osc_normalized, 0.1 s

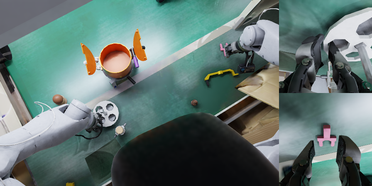R 396 -538 53, 11 -3 -99, 25 97 0, 38. L 312 173 33, -12 -11 -99, 61 -79 2, 7. Camera 192 19 1037, 18 -7 -98, -37 -93 0

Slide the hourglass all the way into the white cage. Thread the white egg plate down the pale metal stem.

[0.000, 0.000, 0.000, 0.000, 0.000, 0.000, 0.38, 0.000, 0.000, 0.000, 0.001, -0.001, 0.007, 1.00]
